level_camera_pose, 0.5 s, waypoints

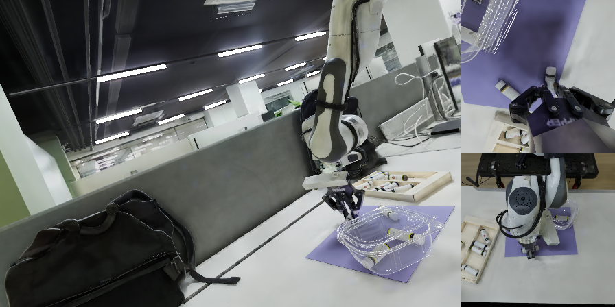R 262 379 790, 0 100 0, -69 0 73, 22. Camera 393, -2 6 100, 93 37 0
R566595447500600500431500573022

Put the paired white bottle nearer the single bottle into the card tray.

R567581449500600500436500577000
